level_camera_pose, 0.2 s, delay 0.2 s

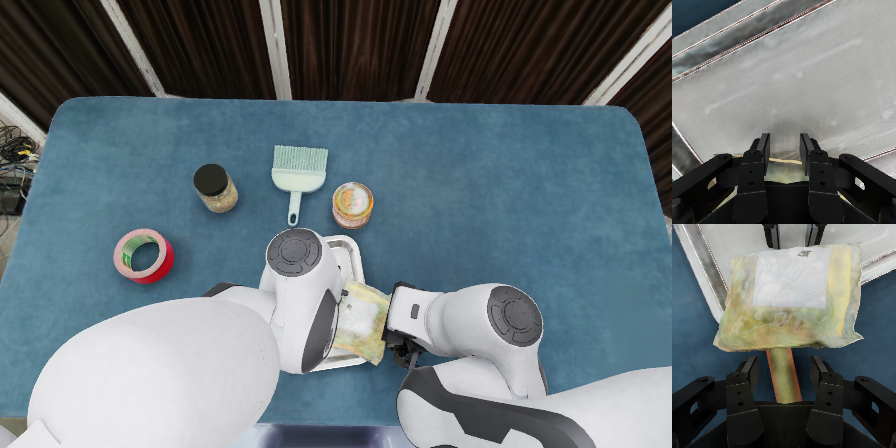R 123 801 99, -26 96 6, 28 1 96, 46. L -7 826 147, 12 99 -4, 28 0 96, 28. Camera 849, 1 93 36, 100 -1 0
R531700275474596506528501596046 L498707287512599496528500596028

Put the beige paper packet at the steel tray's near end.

R532700275477597506528500596046 L497707286512599497528500596028
